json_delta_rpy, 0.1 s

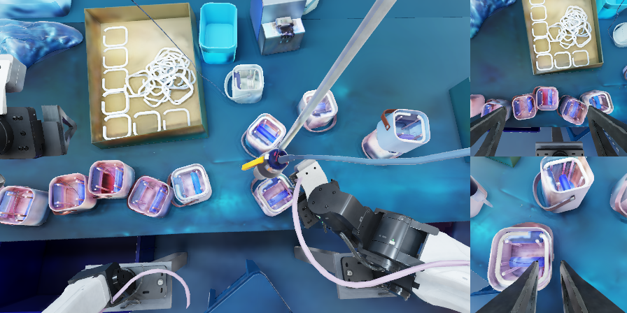R 198 -105 100, 55 31 -78, 50 -86 1, 24. L 276 354 314, 48 1 -88, 0 -100 -1, 90. Camera 105 60 691, 29 -3 -96, -4 -100 2

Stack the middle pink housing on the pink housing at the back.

{"right": {"position": {"x": 3.9, "y": 1.9, "z": -5.2}, "rotation": {"roll": 0.2, "pitch": -0.1, "yaw": 0.0}, "grip": 0.27}}
